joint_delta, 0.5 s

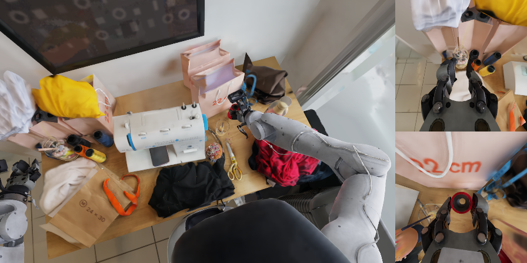R joints -17 -34 -3 -90 -5 24 19, 560 -276 112, 70 14 -70, 20 -98 1, 46. L joints 101 -14 -100 -87 12 -7 -18, 511 568 272, 87 -1 -49, -1 -100 1, 21. Camera 213 23 1015, 30 -10 -95, -29 -96 0

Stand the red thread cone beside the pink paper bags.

R472472516535502506490454 L500500500500500500500501
